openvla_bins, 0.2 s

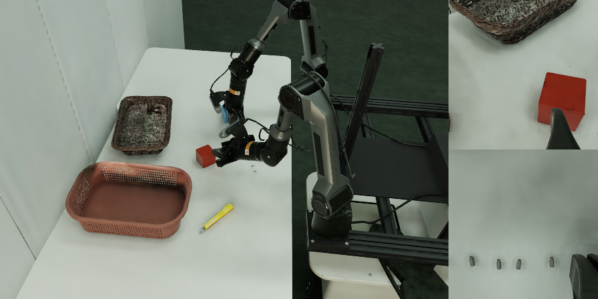R 28 -105 1458, -11 73 68, -29 -68 68, 3. L -12 -2 1267, -68 -4 74, 65 -50 57, 39. Camera 968, 1 -73 -69

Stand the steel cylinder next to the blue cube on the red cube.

124 125 117 123 99 133 2 127 129 130 128 128 129 97
